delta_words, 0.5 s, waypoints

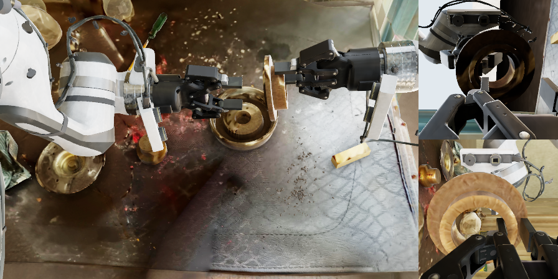R 70 614 491, -100 6 6, -6 -100 4, 24. L -8 672 493, 100 3 -7, -3 100 -2, 65. Camera 852, -8 86 51, 100 10 0

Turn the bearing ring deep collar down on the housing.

R left 10 up 28 away 5 tipaway 3 tipleft 3 close 24 L right 2 up 5 away 5 tipaway 1 ccw 1 tipright 1 close 1
